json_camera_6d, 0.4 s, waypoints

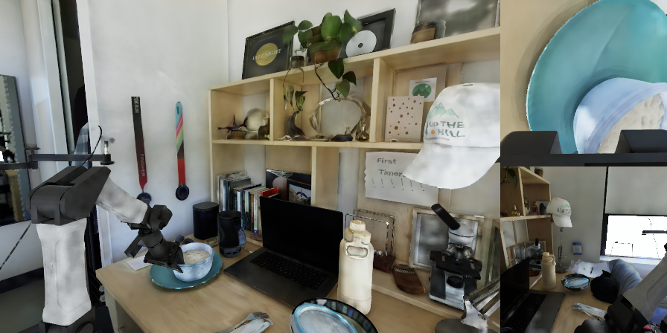R -233 347 820, 19 81 55, 28 -58 76, 15. Camera 517, -1 -99 -13
{"arm": {"position": [-0.233, 0.347, 0.820], "rotation": [-0.941, -0.011, 0.339, 0.281, -0.584, 0.761], "gripper": 0.015}}

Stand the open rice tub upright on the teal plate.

{"arm": {"position": [-0.239, 0.347, 0.855], "rotation": [-0.961, -0.022, 0.275, 0.217, -0.677, 0.704], "gripper": 0.000}}
